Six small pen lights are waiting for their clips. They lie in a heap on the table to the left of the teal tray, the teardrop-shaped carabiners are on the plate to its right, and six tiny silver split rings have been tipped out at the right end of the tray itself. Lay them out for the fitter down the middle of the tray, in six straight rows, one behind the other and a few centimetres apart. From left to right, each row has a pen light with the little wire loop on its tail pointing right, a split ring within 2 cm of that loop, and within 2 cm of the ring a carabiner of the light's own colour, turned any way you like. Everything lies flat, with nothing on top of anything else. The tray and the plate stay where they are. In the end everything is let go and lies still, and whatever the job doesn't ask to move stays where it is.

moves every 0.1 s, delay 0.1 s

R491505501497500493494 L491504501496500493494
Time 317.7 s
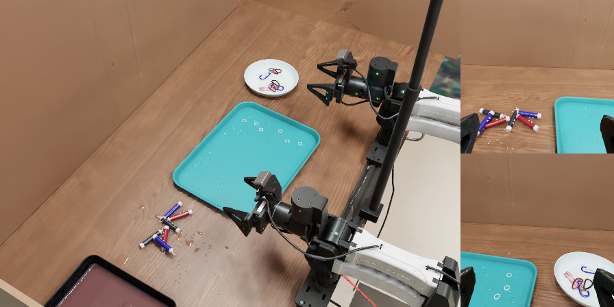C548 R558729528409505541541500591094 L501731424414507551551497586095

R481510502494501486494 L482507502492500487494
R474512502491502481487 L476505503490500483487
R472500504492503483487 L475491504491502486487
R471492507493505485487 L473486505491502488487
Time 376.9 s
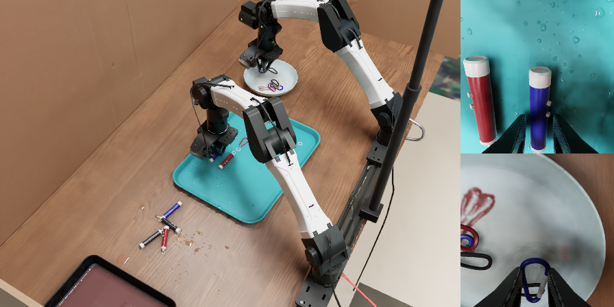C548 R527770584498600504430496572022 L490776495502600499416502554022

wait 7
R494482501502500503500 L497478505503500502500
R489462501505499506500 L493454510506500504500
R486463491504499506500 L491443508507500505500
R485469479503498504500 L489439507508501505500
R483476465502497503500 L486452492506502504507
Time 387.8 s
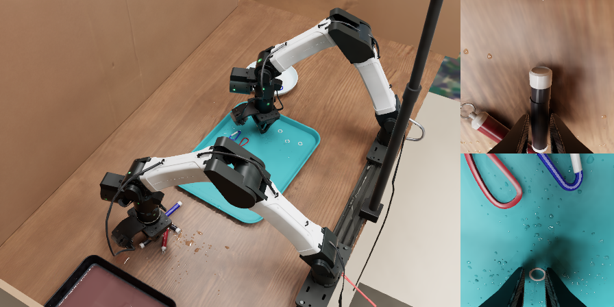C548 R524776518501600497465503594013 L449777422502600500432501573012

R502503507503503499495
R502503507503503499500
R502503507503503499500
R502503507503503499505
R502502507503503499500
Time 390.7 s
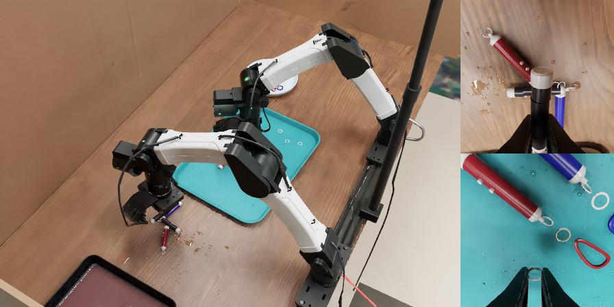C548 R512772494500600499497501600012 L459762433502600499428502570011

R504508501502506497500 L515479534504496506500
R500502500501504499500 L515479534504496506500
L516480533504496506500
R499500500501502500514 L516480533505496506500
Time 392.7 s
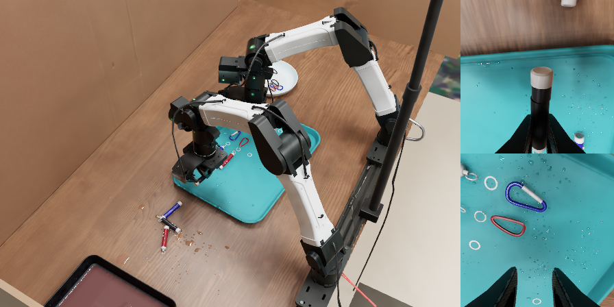C548 R516761514500600499523501597029 L483761462501600499423502563011

R508482546502506505500 L513492524503498502500
R506482537502504505500 L510492521503498502500
R506482535502504505500 L510492521503498502500
R507482537502504505500 L510492522503498502500
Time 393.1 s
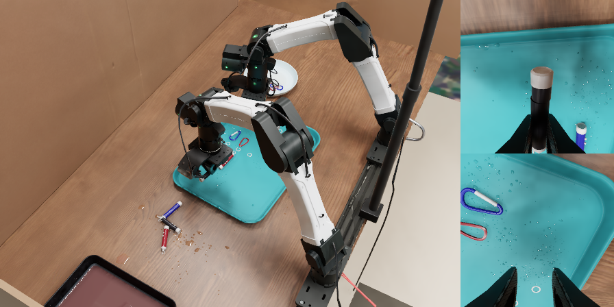C548 R518761525500600499530501595029 L486761465501600499422501562011

R509482545502505505500 L513492525503498502500
R506482536503504505500 L509492522503499502500
R506484535502503504500 L508492523504498502500
R506486538502504504500 L508492524504498502500
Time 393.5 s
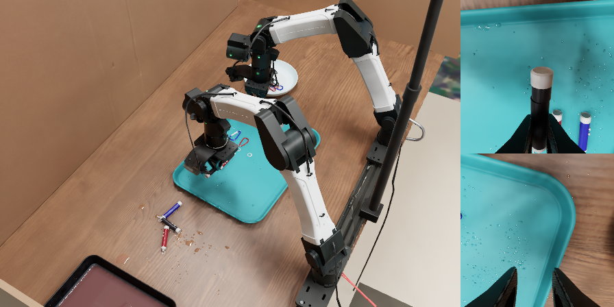C548 R521761536500600500537501593029 L490761468501600499421501561011

R507488546502505503500 L512492528504498502500
R503488538502504504500 L509492525504498502500
R502492537502504503500 L508493525503498502500
R504497538501504501500 L508493526503498502500
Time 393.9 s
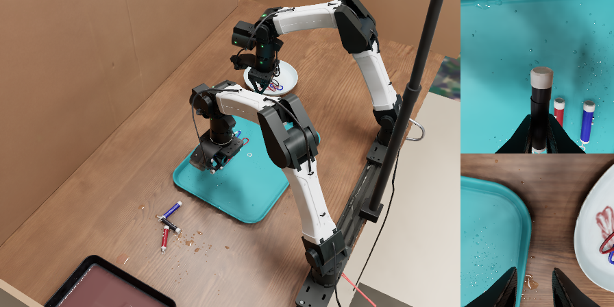C548 R524760547498600500543500590029 L493761472500600500420501560011

R507498546501506500500 L512493528503498502500
R506497537501504501500 L510493523503498501500
R505494537502504502500 L510492522503498501500
R505492540502504502500 L510492523503498501500
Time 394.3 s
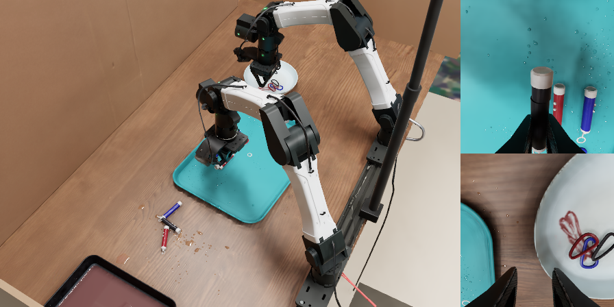C548 R527762557500600500550501587029 L496761476500600500420500559011

R507492548502506502500 L514493527503498501500
R511493552502507502500 L515493527503498501500
R511494551502507502500 L514493526503498501500
R510493550502506502500 L512493524503498501500
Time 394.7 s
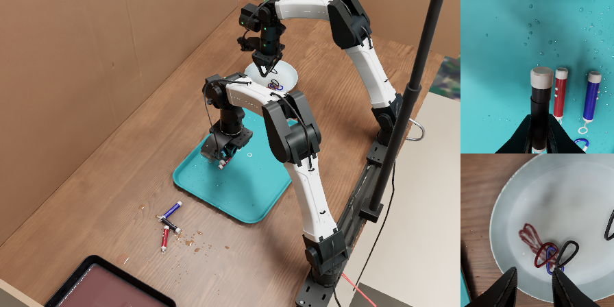C548 R530762571499600500558500582029 L500761481500600500419500559011

R510493550502506502500 L510494522503498501500
R510494548502507502500 L510495520503498501500
R510494544502506502500 L509495519503498501500
R506494530502503502500 L506494517503498501500
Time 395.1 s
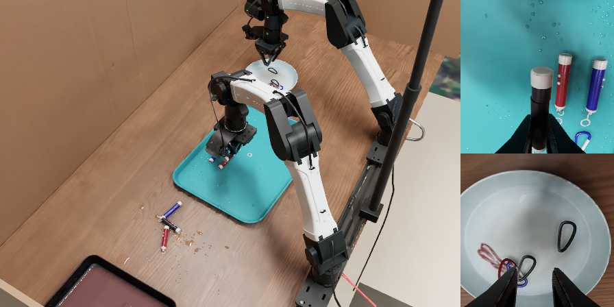C548 R533762585500600500565501576029 L503762483500600500418500557011

R504500521502504501500 L505502515503498501500
R504505515501505501500 L504508513
R504508515501506501500 L506512511501499500500
R506505514501506501500 L508512507
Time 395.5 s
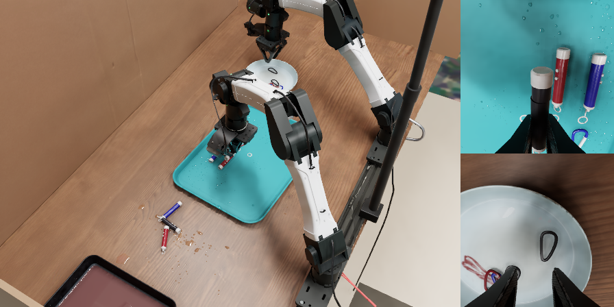C548 R534764588500600499568501574029 L502763485499600501417499556011

R505504512501506501500 L509512506
R505504509501505500500 L508510506500500499500
R505506507500505500500 L508509505
R506508505500505499500 L508509505500499499500
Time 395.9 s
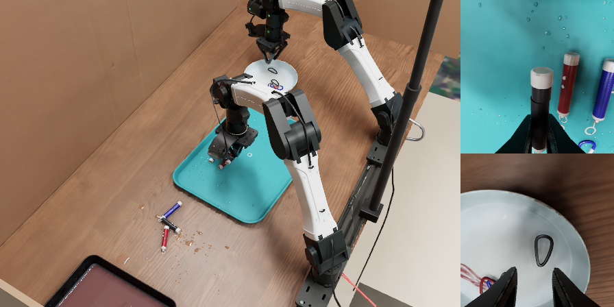C548 R534765589500600499570501571029 L503766484500600499417501556011

R507510504499505499500 L508510504
R509511503499505498500 L508510504499499499500
R508508503499504499500 L508508505
R507506504499503499500 L507505506
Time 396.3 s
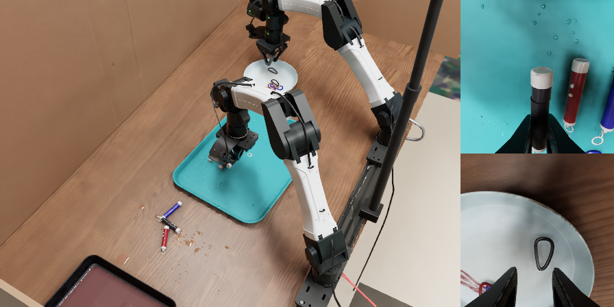C548 R535768589501600498572501569029 L504769483501600498416502555011

R506504505 L507502507
R506503506 L506502508
R506502506 L506501508
R505501506 L506501508
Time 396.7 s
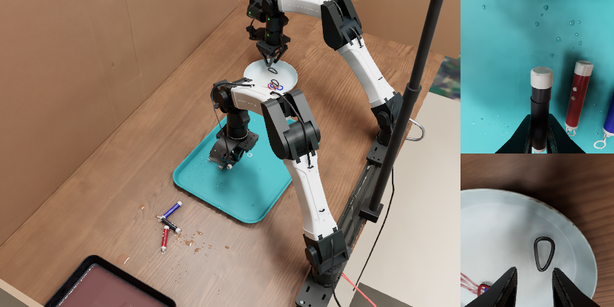C548 R535768589501600498573501569029 L504769483502600497416503554011

R505501505 L505500507
R503501504 L502499506
L500498505
L499498504
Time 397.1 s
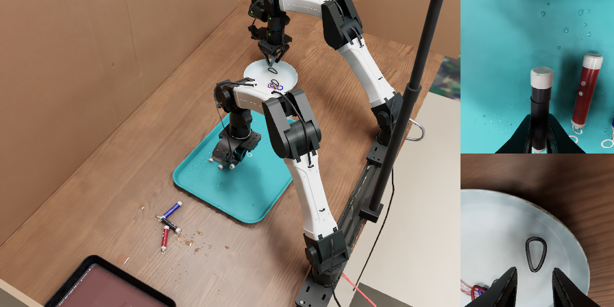C548 R537769590501600498574501567029 L506770484502600497416503555011

L499498504
L499498504
L499497503
L499498502
L500498501
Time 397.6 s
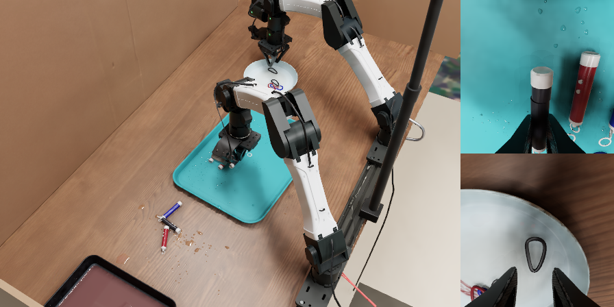C548 R537769590501600498574501567029 L506770484501600497416503555011

L500499501
hold
R499505501 L501502499502501500500
R500511501 L501505497503501501500
R502514499 L504510492
R505515495 L506512487497501498500
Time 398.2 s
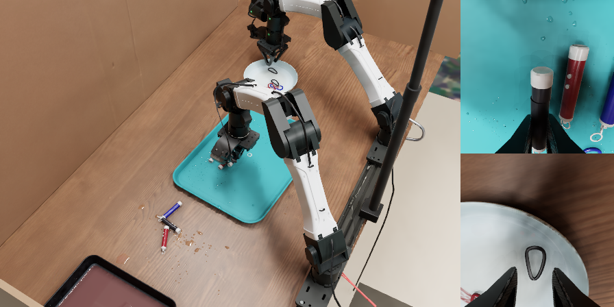C548 R535770592499600500574501567029 L505772486500600501416499555011

R505513495498500498500 L505508490
R505511495 L504508492
R505510495 L504511491497501498500
R505508495 L505510489497501498500
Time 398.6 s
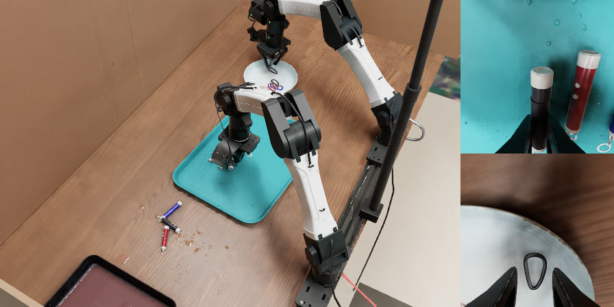C548 R535773591499600500574501567029 L505773486499600501416499554011

R504509496 L505509490497501498500
R504511496 L505509489497501498500
R505513495 L505508490497501498500
R506511494498500498500 L505508490496501498500
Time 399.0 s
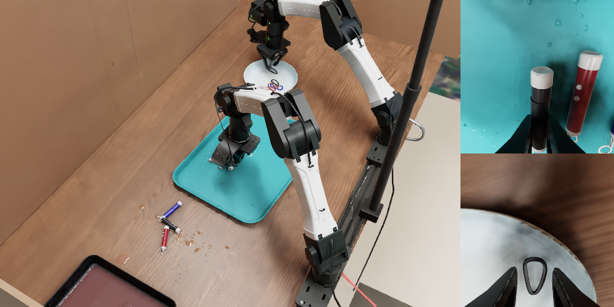C548 R535774592499600500574501567029 L505774486499600501416499554011

R506508494498500498500 L505507490497501498500
R505506495 L504506491497501498500
R504504496 L503504494
R504504496 L500501498
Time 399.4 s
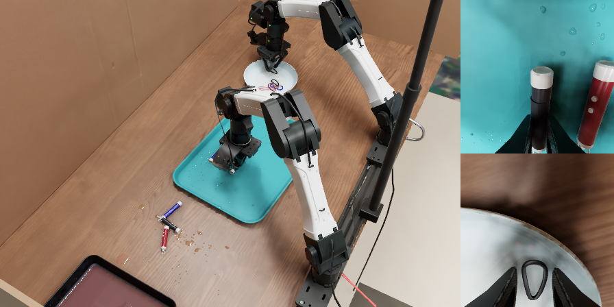C548 R536776591500600500574501567029 L506776484501600499416501555011

R504503497
R504503497
R503503497
R503503497
R503503497499500498494 L501500499500500500514
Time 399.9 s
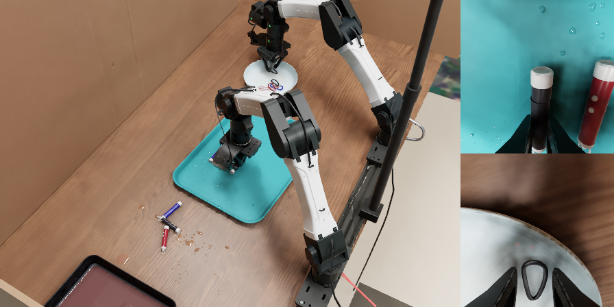C548 R536776591500600500574501567029 L506776484501600499417501555011

R503503497499500498494 L500500500500500500511
R504503497499500498487 L500500499500499500505
R504503498499500498488
R505503498500500497493
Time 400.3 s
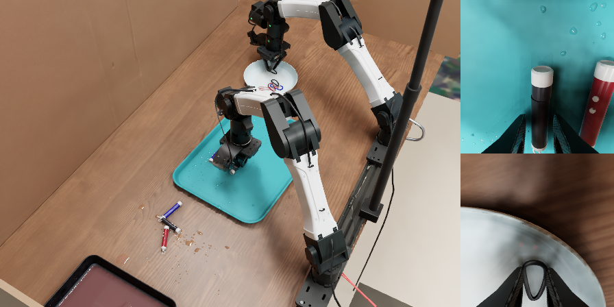C548 R535776591499600499574502567019 L506776484501600499417501555022

R505503499500500497494
R504503499500500497494
R504498500501500498504
R502494501502500499500
R502491502
R502490502502500500500
R501487503503500501500
R500484503503500501500
R500482503504500501500
R498479504504500502500
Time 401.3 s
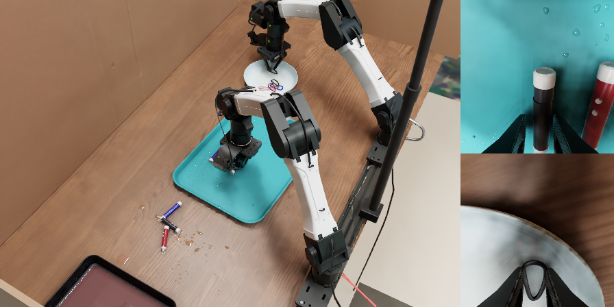C548 R536776591499600499574501567019 L506776483501600499417502555022

R498479504504500502500
R498480504504500503500
R497480504504500503500
R497480503504500503500
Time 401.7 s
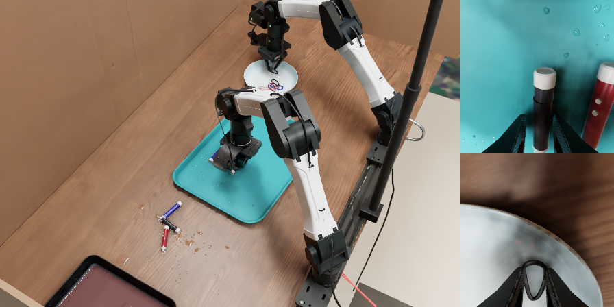C548 R536776590500600499574500567019 L506776483501600499417502555022

R497480503503500503500
R497480504503500503500
R495480505504500504500
R495481505503500504500
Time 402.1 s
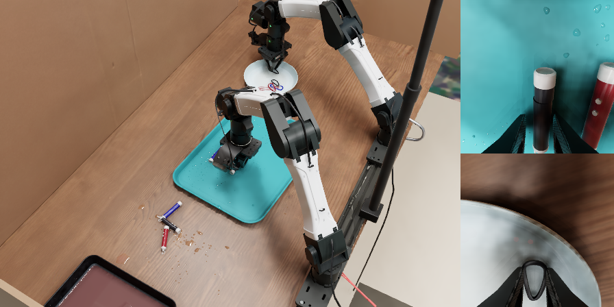C548 R537774591500600500574500567019 L506776483501600499416502555022

R496486503502500503500
R497493502
R498499501
R498500501
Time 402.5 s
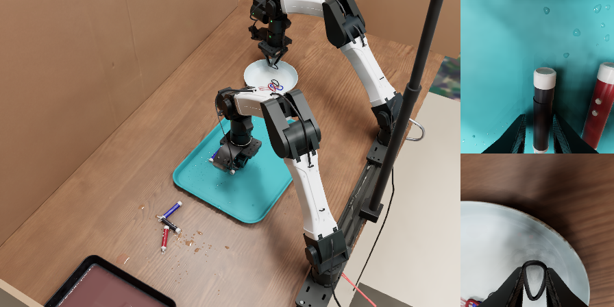C548 R536771592498600502574500567019 L506776483501600499416502555022

R498500501
R498500501
R498500501
hold
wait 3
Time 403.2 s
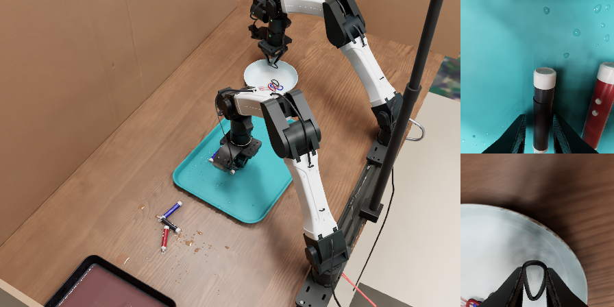C548 R536770592497600503574500567019 L506776483501600499416502555022

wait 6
R497487494501495500500 L497477507504500502500
R495473488503491501500 L493455514507501504500
R491473475503486502500 L491448513508499504500
R488474464504482502500 L487447514509498505500
R488483457502481500500 L490459507507498503500
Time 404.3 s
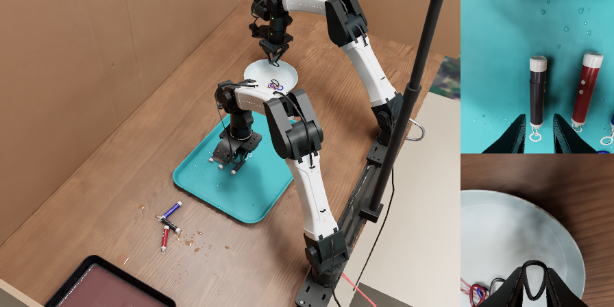C548 R536764588497600504569500573019 L506766484500600501416499555022

R488494454501481499500 L487475499504496502506
R491501453500482498500 L483483492504494502506
R493502452500482498500 L480485488503493502500
R492498451501481499500 L477487480503493502500
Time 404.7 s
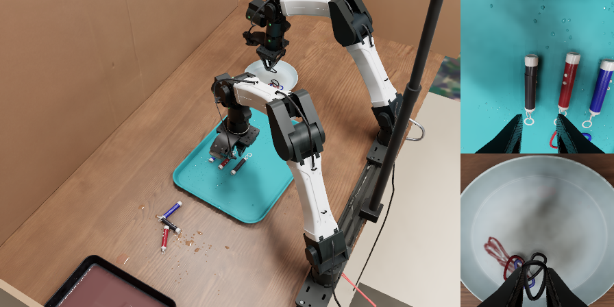C548 R532764574497600503555499584019 L502762482499600503414497551027

R491496451502481499500 L474491474502493501500
R492496452501482499500 L473494469501493501500
R493498453501482499500 L471494470502495502500
R494500453501482499500 L471494470502496502500
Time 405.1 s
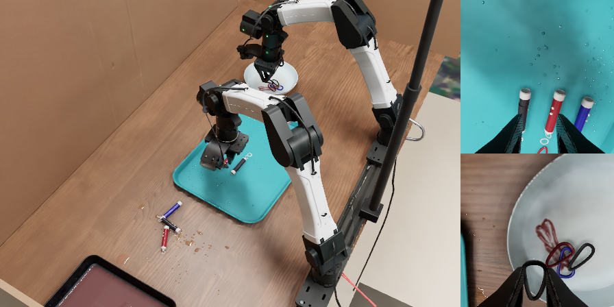C548 R528763559497600502539499592019 L494761472499600502409498542027

R494500453501482499500 L471493469502497502500
R497499466501487499500 L479494480
R497499466501487500500 L479494480502499502500
R497499463501486499500 L477494477502499502500
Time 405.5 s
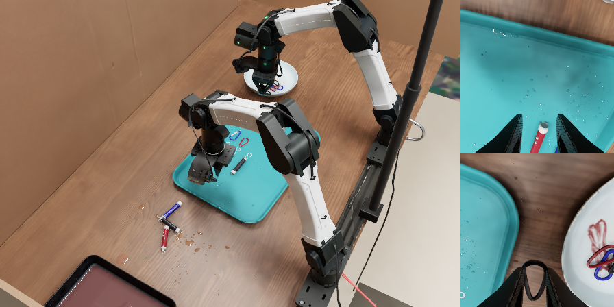C548 R525763548497600502526499597019 L486761463498600502407498537027

R496499455501484499500 L473494470502498502500
R498499465501487499500 L478493478501499502500
R499500466501487499500 L479493479501499503500
R498500463501486499500 L477494476501499503500
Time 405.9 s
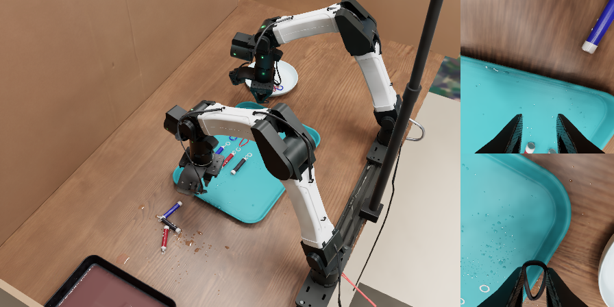C548 R523763537498600501513499599019 L480761454498600502405498532027

R498500457501484499500 L472494470501497503500
R499499465501487500500 L477494476501498502500
R496496468501488501500 L478495477501499502500
R491493467501487503500 L477497476500499502500
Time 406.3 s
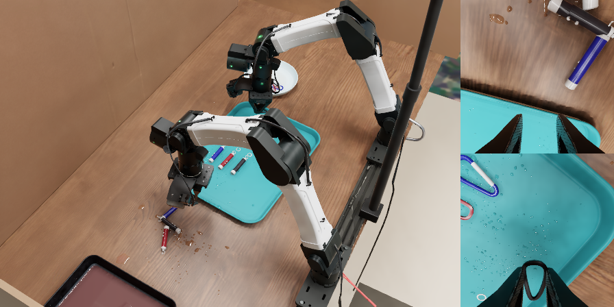C548 R520763526498600501500499600019 L473761445498600502404498527027

R487490461501485504500 L473499472500498501500
R487490467502487504500 L476499478
R488492466501486503500 L474501478500499501500
R489495464501485502500 L473505476499498500500
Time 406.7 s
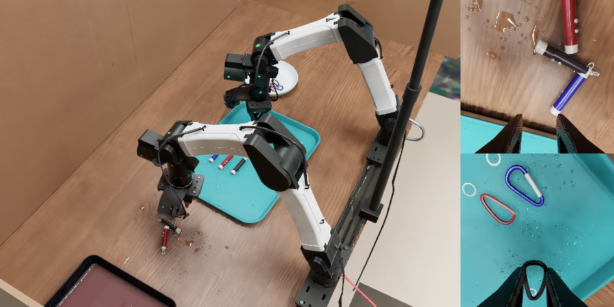C548 R517762516497600501488499599019 L467760436497600502403496523027

R490499457501483500500 L470508471499497499500
R493508458501480498500 L470508468499496498500
R495517464501479497500 L471506470499496499500
R500521478501483496500 L478504481
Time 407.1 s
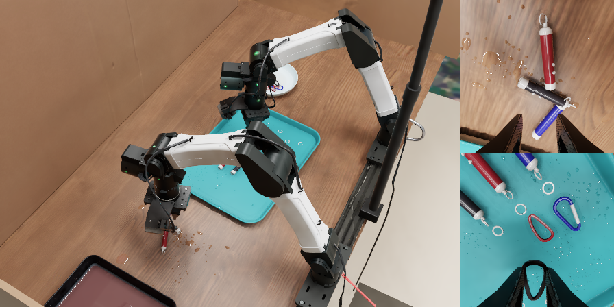C548 R513761503494600500470498596019 L458761425497600501401497516027

R503527488501484495500 L485508489500498499500
R503527493501484497500 L491512494500498498500
R505530494501484496500 L492515494499497498500
R510531494501485495500 L492514495500497498500
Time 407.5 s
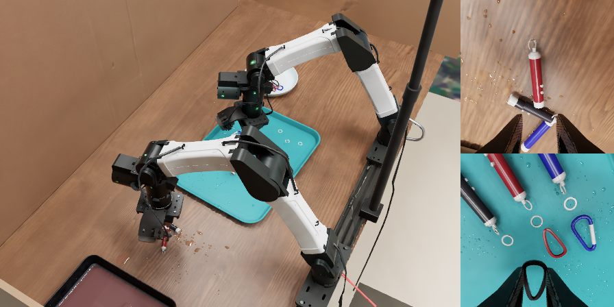C548 R511765501493600500458497591019 L456763422498600501401498513027

R515531494501488493500 L495515496499496498500
R517529494501490493500 L497516497499496498500
R516526494501492493500 L498517497499497498500
R516525494501493493500 L501519496499497496500
